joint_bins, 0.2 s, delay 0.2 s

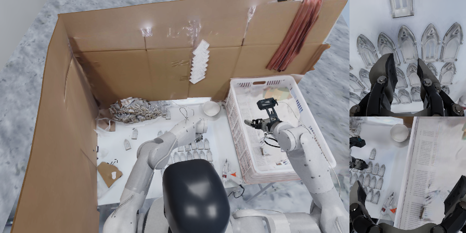R joints -95 17 129 -107 20 14 66, 455 -344 384, 77 21 -60, 26 -97 -2, 126. L joints -17 -109 47 -47 -75 39 -52, 504 -69 53, 14 0 -99, -1 -100 0, 32. Camera -90 34 1214, 56 1 -83, 0 -100 -1

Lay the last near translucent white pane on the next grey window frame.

128 128 128 128 128 128 128 255 128 128 128 129 128 128 128 66
